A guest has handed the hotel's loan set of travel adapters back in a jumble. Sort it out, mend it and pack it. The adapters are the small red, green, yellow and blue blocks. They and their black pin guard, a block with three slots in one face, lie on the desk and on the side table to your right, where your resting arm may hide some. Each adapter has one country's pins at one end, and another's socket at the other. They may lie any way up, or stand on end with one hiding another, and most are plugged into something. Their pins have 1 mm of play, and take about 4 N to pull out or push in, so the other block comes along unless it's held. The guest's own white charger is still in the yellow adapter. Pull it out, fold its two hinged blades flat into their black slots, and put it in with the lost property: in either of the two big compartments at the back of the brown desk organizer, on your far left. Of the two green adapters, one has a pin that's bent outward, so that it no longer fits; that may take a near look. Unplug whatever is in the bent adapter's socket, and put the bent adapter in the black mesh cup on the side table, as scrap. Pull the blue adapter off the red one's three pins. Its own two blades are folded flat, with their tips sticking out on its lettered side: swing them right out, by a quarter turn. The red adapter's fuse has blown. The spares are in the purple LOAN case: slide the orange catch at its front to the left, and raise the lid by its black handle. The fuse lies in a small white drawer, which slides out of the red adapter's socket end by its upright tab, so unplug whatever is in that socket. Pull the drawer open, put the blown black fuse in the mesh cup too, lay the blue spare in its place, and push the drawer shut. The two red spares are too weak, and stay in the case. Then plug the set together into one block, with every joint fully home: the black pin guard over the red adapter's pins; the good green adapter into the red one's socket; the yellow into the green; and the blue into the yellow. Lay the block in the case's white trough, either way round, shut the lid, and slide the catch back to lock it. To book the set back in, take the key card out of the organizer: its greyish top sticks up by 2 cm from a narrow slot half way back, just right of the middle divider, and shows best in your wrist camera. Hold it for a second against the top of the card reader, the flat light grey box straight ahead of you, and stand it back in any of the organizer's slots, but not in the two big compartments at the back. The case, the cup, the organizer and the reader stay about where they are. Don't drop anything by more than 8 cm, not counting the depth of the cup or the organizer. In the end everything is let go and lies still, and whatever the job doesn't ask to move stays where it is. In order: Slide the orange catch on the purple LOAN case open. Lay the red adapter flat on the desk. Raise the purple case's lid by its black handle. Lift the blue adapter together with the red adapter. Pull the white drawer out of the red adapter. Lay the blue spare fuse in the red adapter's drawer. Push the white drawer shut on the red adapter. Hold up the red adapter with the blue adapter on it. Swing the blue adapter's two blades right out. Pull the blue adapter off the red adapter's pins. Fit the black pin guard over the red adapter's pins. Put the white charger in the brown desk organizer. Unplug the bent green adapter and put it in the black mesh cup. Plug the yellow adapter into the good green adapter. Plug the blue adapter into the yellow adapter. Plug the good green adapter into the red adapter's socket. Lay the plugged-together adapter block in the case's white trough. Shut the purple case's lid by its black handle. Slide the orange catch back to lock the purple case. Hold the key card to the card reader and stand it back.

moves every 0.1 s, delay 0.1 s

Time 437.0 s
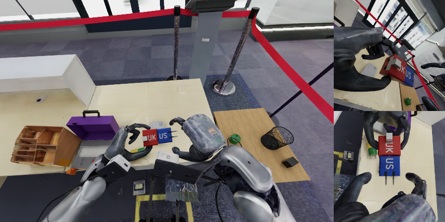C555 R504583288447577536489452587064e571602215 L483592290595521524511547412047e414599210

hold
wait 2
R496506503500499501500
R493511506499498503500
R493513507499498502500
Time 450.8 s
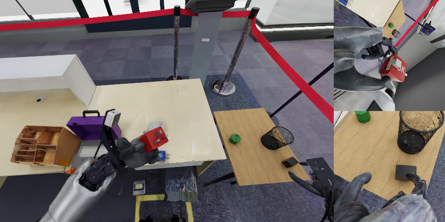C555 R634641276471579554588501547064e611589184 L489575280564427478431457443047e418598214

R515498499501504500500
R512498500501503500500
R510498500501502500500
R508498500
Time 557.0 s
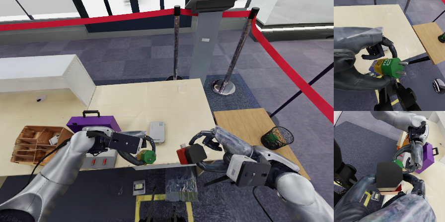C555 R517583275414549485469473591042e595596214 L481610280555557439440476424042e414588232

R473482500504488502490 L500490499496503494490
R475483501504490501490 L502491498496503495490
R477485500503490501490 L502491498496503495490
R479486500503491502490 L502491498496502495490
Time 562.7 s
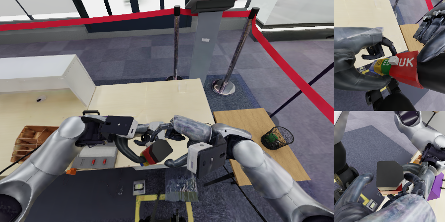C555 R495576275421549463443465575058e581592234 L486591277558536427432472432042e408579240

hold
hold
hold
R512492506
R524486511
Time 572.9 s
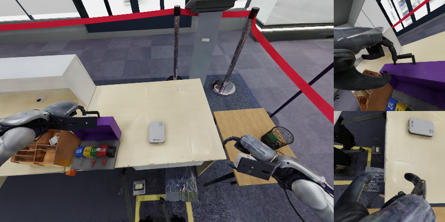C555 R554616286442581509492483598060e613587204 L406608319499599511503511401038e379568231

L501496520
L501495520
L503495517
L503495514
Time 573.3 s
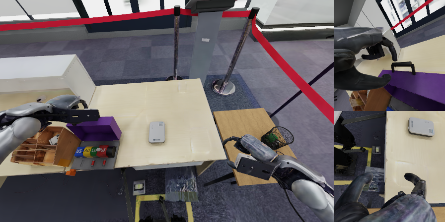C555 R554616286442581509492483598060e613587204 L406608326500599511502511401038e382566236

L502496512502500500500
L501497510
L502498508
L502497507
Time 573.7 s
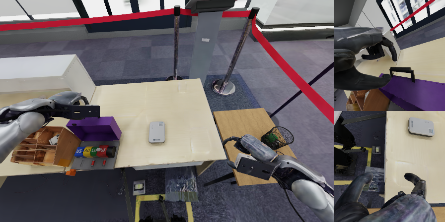C555 R554616286442581509492483598060e613587204 L406608329500599512502512401038e385565239

L502497507
L501497507502501500500
L501498507
L501498504
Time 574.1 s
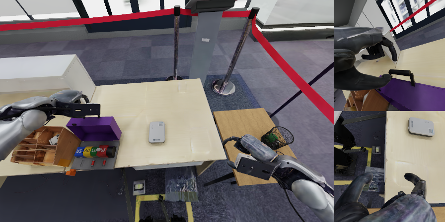C555 R554616286442581509492483598060e613587204 L406607331500599513502513401038e386564240

L502498502
L501498502
L501498502
L501498502
hold
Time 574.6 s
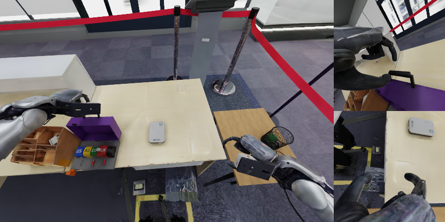C555 R554616286442581509492483598060e613587204 L406607332500599514502514401038e387564241

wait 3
L500508499
L500517499
L500524499
L501524500
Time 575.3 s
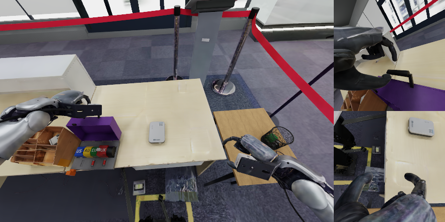C555 R554616286442581509492483598060e613587204 L406612332500599515502515401038e388565241

L502517500
L502511499
L501505500500500500495
L500503499500500500495
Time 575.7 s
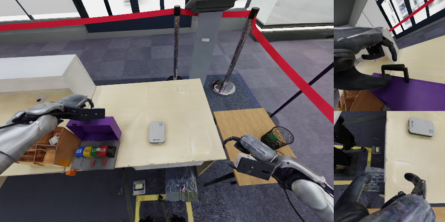C555 R554616286442581509492483598060e613587204 L406616333500599514502514401035e390567242

L500502499499500500492
L500502499499500500492
L500501499500500500492
L500500500500500500492
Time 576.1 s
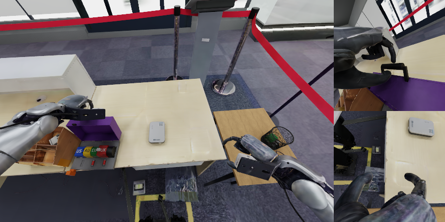C555 R554616286442581509492483598060e613587204 L406617333500599514502514401023e391567242

L500501499500500500492
L499501499500500500494
L500500500500500500495
L500500500500500500495
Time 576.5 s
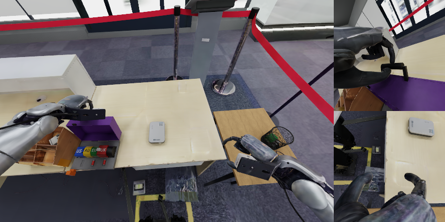C555 R554616286442581509492483598060e613587204 L406617332500599514501514401014e390567242

L500500500500500500495
L500496491500500500506
L500492482501500500500
L498491472502500500500
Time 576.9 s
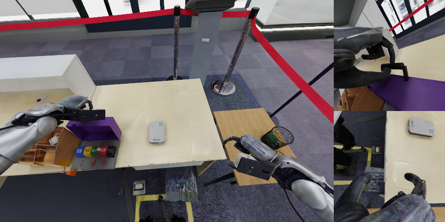C555 R554616286442581509492483598060e613587204 L407615329500599515501515401013e387568238

L497491466503500500500
L496494469
L496497468501500500500
L497499465502499500500
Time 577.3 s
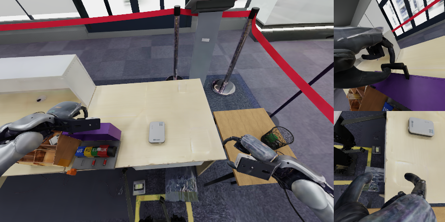C555 R554616286442581509492483598060e613587204 L407612317500598518501518402013e377570227

L497500469
L497504468502500500500
L498506466
L498508469501500500500
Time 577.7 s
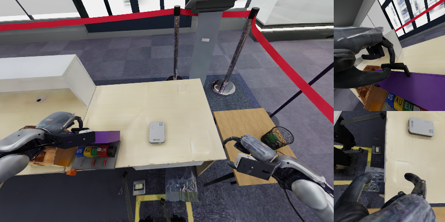C555 R554616286442581509492483598060e613587204 L407612305500598521502521402013e371570218

L498511470502500500500
L498514467
L498514470501500501500
L498518471e496506475
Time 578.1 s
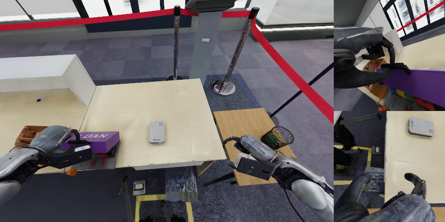C555 R554616286442581509492483598060e613587204 L407616292500597525502525403013e367570207

L498522470501500500500e498508474
L501523471500500500500
L501527472500500500500
L500526476
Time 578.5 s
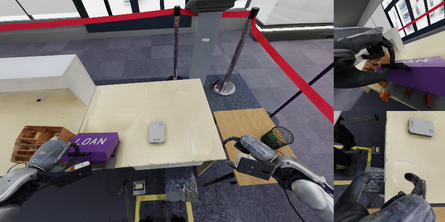C555 R554616286442581509492483598060e613587204 L407623284500596528501528404013e366572200

L500526476500500500500
L500515487
L500513490e506510488
L500513492501499500500e508512487
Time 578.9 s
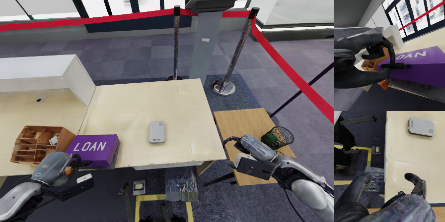C555 R554616286442581509492483598060e613587204 L407630277500596529501529404013e367574195

L501519487
L501512492
L501508496
L501507497501500500500
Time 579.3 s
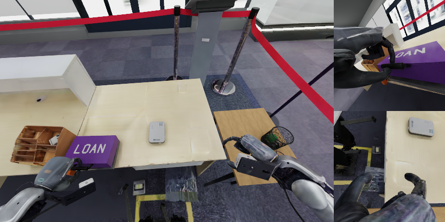C555 R554616286442581509492483598060e613587204 L407635274499596529502529404013e369577191

L501507497
L501506497e506507492
L501505497e507508491
L502508495
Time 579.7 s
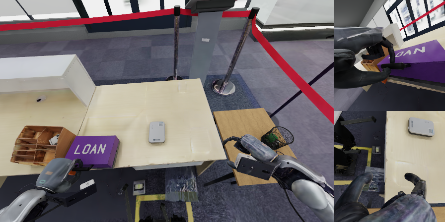C555 R554616286442581509492483598060e613587204 L407637273499595531502531405013e370579190

L501508495
L501505497
L501503498
hold
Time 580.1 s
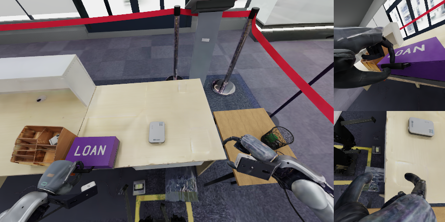C555 R554616286442581509492483598060e613587204 L407639272499595530502530405013e371580189

hold
hold
L501500500501501500526
L501500500501501500526
L500500500500500500513
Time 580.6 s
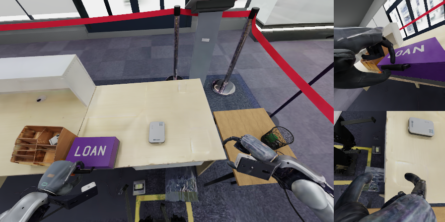C555 R554616286442581509492483598060e613587204 L407639272499595531501531405030e371580188

hold
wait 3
L500484495
L500469490
L486471488501497496500
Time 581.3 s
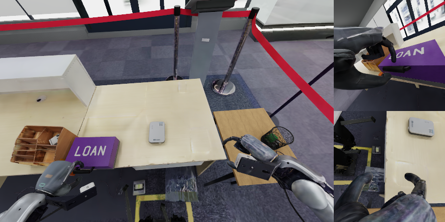C555 R554616286442581509492483598060e613587204 L408633270500595531502531405031e369577186

L473480488502494492500
L466496487502493491500e491485480
L465508487502493491500e498493480
L477514487500495494500
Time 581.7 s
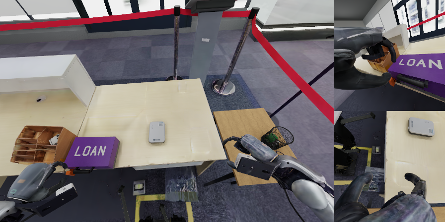C555 R554616286442581509492483598060e613587204 L396628267510592537516535408031e365571181

L481518490500495494500
L479520494502494492500
L478521494501494494500
L488512496501497497500e512513490
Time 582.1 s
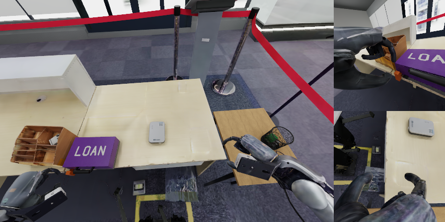C555 R554616286442581509492483598060e613587204 L388635264516591539526534410031e367573177

L491511498501498497500e514515489
L494517494500498496500
L494515495500497497500
L494509499501498497500
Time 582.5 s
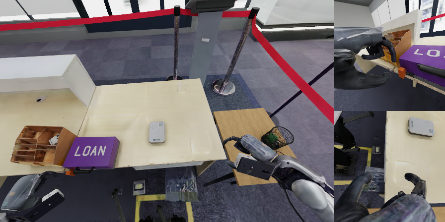C555 R554616286442581509492483598060e613587204 L384639263518590540529534411031e371577175

L495507500e513513494
L495505501501499499500e515513493
L500509496499498498500
L499507497
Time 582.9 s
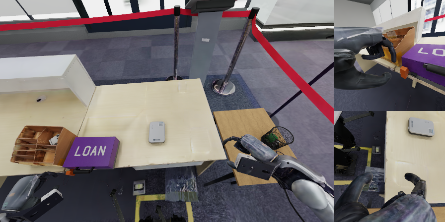C555 R554616286442581509492483598060e613587204 L382642263520589542532534412031e375581174

L497505499500499499500
L497504500e511509497
L497503501501499499500e512510496
L502505498
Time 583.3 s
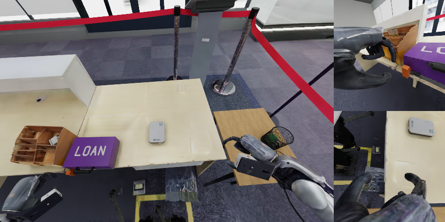C555 R554616286442581509492483598060e613587204 L381644263520588543533535412031e377583173

L501503498
hold
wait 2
L500508504
L501516509
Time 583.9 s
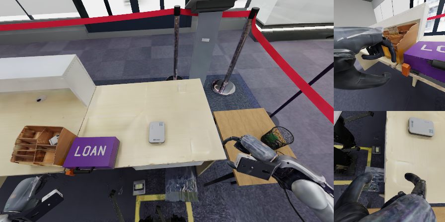C555 R554616286442581509492483598060e613587204 L381646262520589542534534412031e380585174

L503517513
L503515515
L508508510e516513508
L513501506e514510499
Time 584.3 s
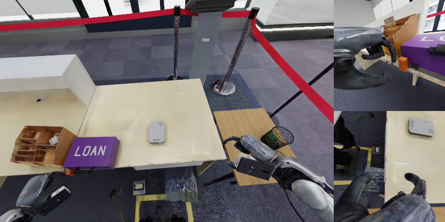C555 R554616286442581509492483598060e613587204 L381652266519589542533534412031e384589178

L517500501
L513501500
L510501500
L507500500
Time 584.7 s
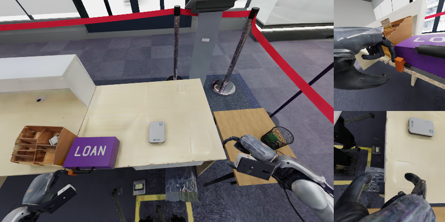C555 R554616286442581509492483598060e613587204 L386652267520588542534534412031e387591178

L506500500
L506500500e509505497
L507500500e510505496
L509501499
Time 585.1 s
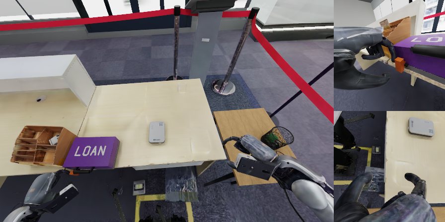C555 R554616286442581509492483598060e613587204 L388652267520588542534534412031e389592177

L507501499
L505500500
L504500500
L503500500
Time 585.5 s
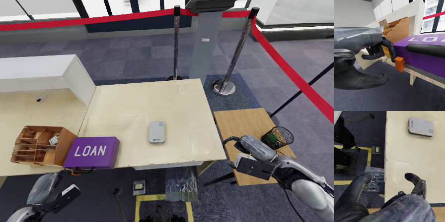C555 R554616286442581509492483598060e613587204 L390652267520588542534534413031e390593177

L502500500
L502500500
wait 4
L497487492
L493474484
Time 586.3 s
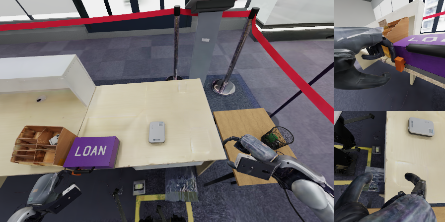C555 R554616286442581509492483598060e613587204 L391650266521588542534534412031e388591175

L485461490499502503500
L482455500497504505500
L479448512498505506500
L478448516497506507500
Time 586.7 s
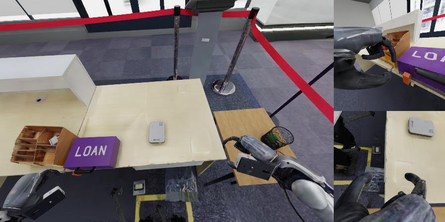C555 R554616286442581509492483598060e613587204 L386635265520590540530533411031e381584170

L473452522497508509496
L469456527496509511500
L469464529497508511500
L471471528499507510500
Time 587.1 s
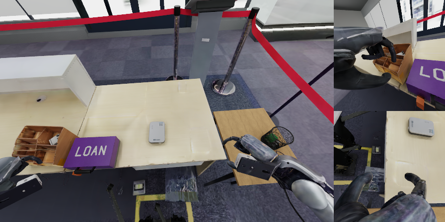C555 R554616286442581509492483598060e613587204 L376618273514594531516529406031e368574176

L474478525498506508500
L480482519499504506500
L483492517500503505500
L485503514500503504500
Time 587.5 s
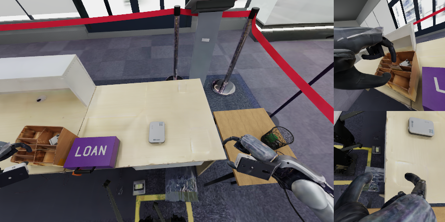C555 R554616286442581509492483598060e613587204 L368612281507596526503526404031e363568186

L485502514500502504500
L488501513500501503500
L490500511501501502500
L492500509501501502500
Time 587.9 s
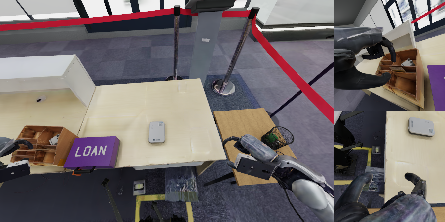C555 R554616286442581509492483598060e613587204 L364615285504597525499525403031e363569191

L493500507
L494499506500500501500
L495500505
L495500506501500501500
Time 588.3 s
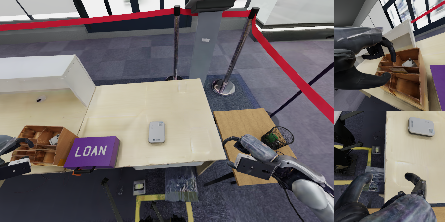C555 R554616286442581509492483598060e613587204 L362616286502597524497524403031e363569194

L495500505501500501500
L495499505500500501500e497494506
L496499503e497494504
L493494504
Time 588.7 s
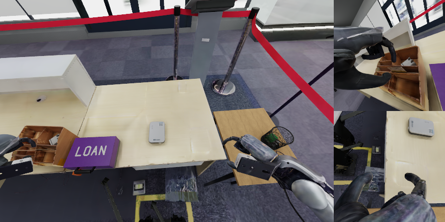C555 R554616286442581509492483598060e613587204 L362617287502597523496523403031e363569195

L495496502
L497497501
L497498501
L497498501
L498498501
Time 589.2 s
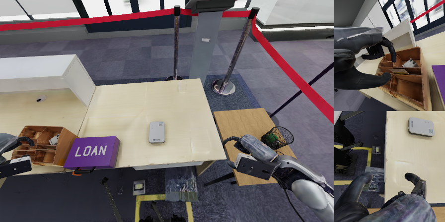C555 R554616286442581509492483598060e613587204 L361616288501597523496523403031e363568196

L498498501
hold
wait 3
L500507503501499500500
L500513505501498500500
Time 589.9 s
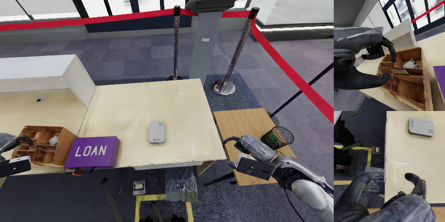C555 R554616286442581509492483598060e613587204 L360616288501597524497524403031e363568196

L503516505501498499500
L502511505
L502510503
L502508502
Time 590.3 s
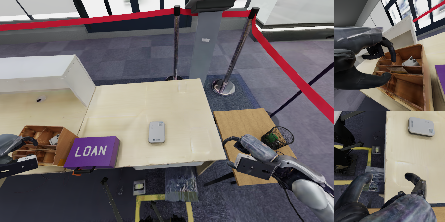C555 R554616286442581509492483598060e613587204 L360621290501597526499526403031e365571198

L502507502
L502506502e499498504
L502506502e499497504
L498503502
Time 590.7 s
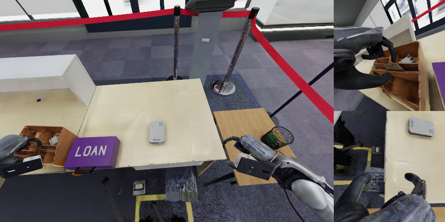C555 R554616286442581509492483598060e613587204 L361624290501597525499525403031e366572200

L499504502
L501504501
L502502500500500500491
L501501500500500500491
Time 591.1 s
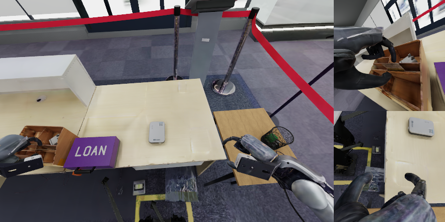C555 R554616286442581509492483598060e613587204 L360625291501597526499526403028e366572201

L501501499499500500484
L501502499499500500486
L501501500500500500492
hold
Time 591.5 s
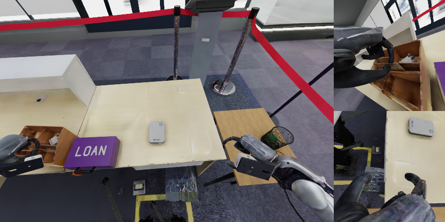C555 R554616286442581509492483598060e613587204 L360625291501597526500526403001e366572201

hold
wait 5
L500482494
L500463489
L499456487
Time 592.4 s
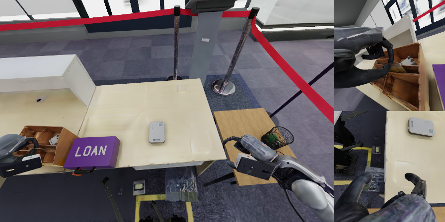C555 R554616286442581509492483598060e613587204 L361620290502597526500526403000e365570198

L502460486498501501500
L515473494499503501500
L526484502501505501500
L533488506502505499500
